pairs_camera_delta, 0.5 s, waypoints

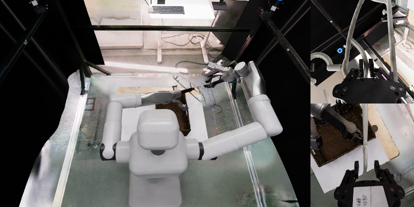R 350 -134 1090, -52 17 84, 42 -81 42, 32. L 275 -107 1201, 81 -25 53, -51 11 85, 11. Camera 1276, 2 -49 -87

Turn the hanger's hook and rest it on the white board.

R: position x=-8 y=+4 z=+13 rotation rx=+0.1 ry=-0.3 rz=-0.2 grip=-5 | L: position x=+0 y=+0 z=+0 rotation rx=+0.0 ry=+0.0 rz=+0.0 grip=-11
